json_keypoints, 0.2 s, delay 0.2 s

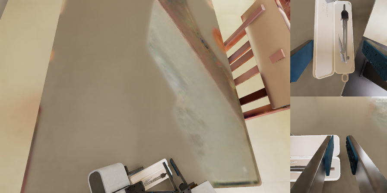R 407 -77 32, 84 34 -43, 38 -93 0, 18. L 360 7 29, 14 -53 -84, -92 -38 8, 70. Camera 444 18 580, 36 -4 -93, -4 -100 3
{"right": {"points": [306.2, -118.2, 82.9, 399.4, -59.6, 31.6, 413.7, -95.0, 31.4]}, "left": {"points": [343.1, 70.4, 129.1, 318.7, -9.9, 32.4, 401.2, 23.9, 24.8]}}

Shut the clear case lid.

{"right": {"points": [310.6, -129.6, 128.0, 403.8, -70.7, 76.8, 418.3, -106.3, 76.7]}, "left": {"points": [343.2, 70.6, 129.1, 318.7, -9.7, 32.3, 401.3, 24.1, 24.8]}}
